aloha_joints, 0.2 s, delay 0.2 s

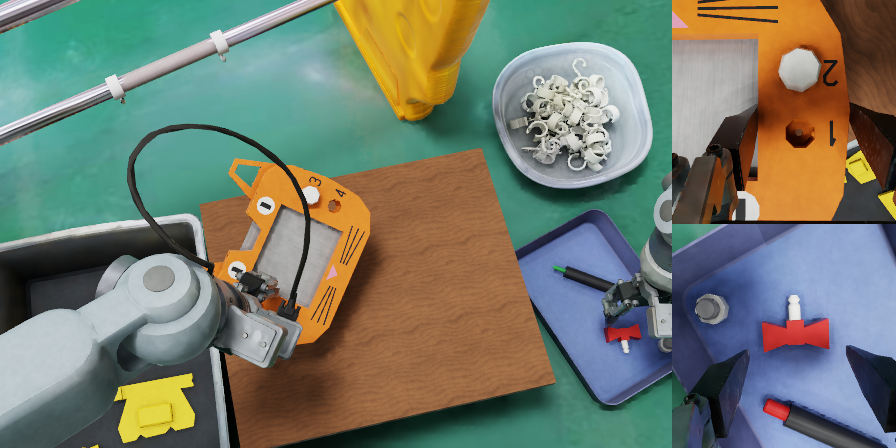R joints 1 34 -94 72 -53 39 -19, 285 -432 49, -20 2 -98, 13 99 -1, 65. L joints 11 -36 54 -116 20 25 58, 362 97 248, 17 -25 -95, -77 57 -29, 55. Camera 114 61 1193, 35 -8 -94, -21 -98 0
[0.189, -0.628, 0.939, -2.024, 0.353, 0.430, 1.005, 0.54, 0.017, 0.590, -1.638, 1.255, -0.932, 0.684, -0.332, 0.64]

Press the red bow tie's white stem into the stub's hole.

[0.189, -0.628, 0.939, -2.024, 0.353, 0.429, 1.005, 0.40, 0.028, 0.646, -1.742, 1.210, -0.902, 0.627, -0.272, 0.64]
